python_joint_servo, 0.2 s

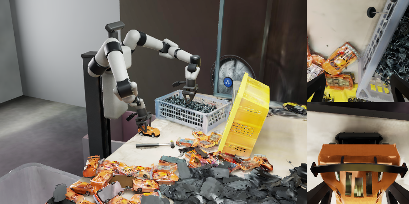R joints -49 31 -115 -122 -82 25 -74, 182 9 38, 30 -1 -95, 2 100 0, 59. L joints -53 51 -52 -102 -30 -55 -80, 410 136 208, -1 0 -100, 5 100 0, 75. Camera 806 -1664 864, -31 89 -34, 94 33 0
right.servo_j([-0.846, 0.536, -2.012, -2.127, -1.427, 0.442, -1.293])
right.gripper.move(0.059)
left.servo_j([-0.929, 0.889, -0.900, -1.782, -0.519, -0.960, -1.394])
left.gripper.move(0.075)

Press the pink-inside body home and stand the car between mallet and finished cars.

right.servo_j([-0.833, 0.528, -2.012, -2.109, -1.432, 0.444, -1.292])
right.gripper.move(0.045)
